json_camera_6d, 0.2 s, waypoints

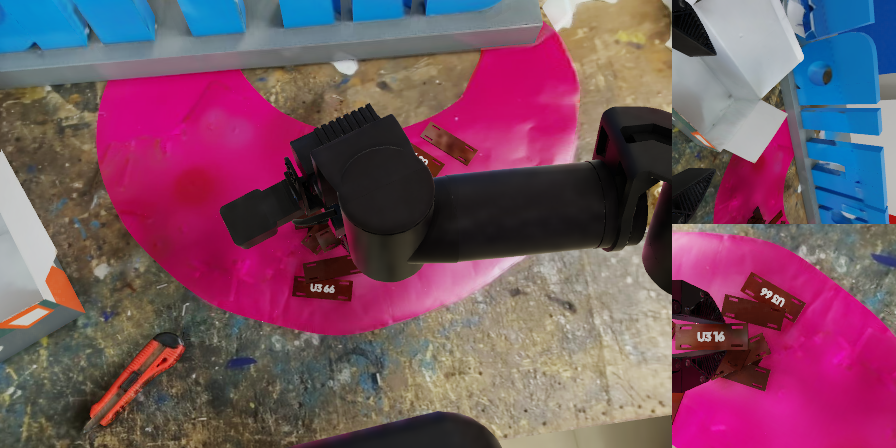R 12 6 836, 5 29 96, -44 -85 28, 27. L -460 119 560, 22 -59 78, 97 22 -11, 103. Camera 850, -4 -29 -96
{"right": {"position": [0.012, 0.006, 0.836], "rotation": [-0.898, 0.431, -0.089, -0.438, -0.854, 0.281], "gripper": 0.027}, "left": {"position": [-0.460, 0.119, 0.560], "rotation": [0.104, -0.778, -0.620, 0.969, 0.220, -0.114], "gripper": 0.103}}

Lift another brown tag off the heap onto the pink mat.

{"right": {"position": [0.011, 0.001, 0.827], "rotation": [-0.913, 0.399, -0.085, -0.406, -0.872, 0.274], "gripper": 0.018}, "left": {"position": [-0.460, 0.119, 0.560], "rotation": [0.104, -0.778, -0.620, 0.969, 0.220, -0.114], "gripper": 0.103}}
